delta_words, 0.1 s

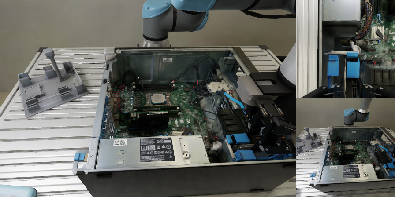R 226 330 191, 0 100 -1, -5 1 100, 28. Camera 485, 1 72 69, 100 -1 0

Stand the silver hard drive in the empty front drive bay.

R down 2 near 1 tipaway 0 close 27
